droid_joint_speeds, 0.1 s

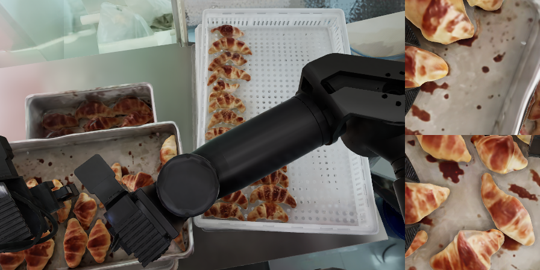R joints 87 -177 -80 -114 -160 14 -72, 221 165 270, 7 18 -98, 60 -79 -10, 45. L joints 132 79 117 -146 146 10 68, 296 337 265, 25 12 -96, 42 -91 0, 44. Camera 165 36 921, 36 -3 -93, -10 -100 0

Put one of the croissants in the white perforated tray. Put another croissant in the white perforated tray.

[-0.02, 0.04, -0.02, 0.00, 0.02, 0.04, 0.06, 0.61, 0.00, 0.00, 0.01, 0.00, 0.01, 0.00, 0.01, 0.62]
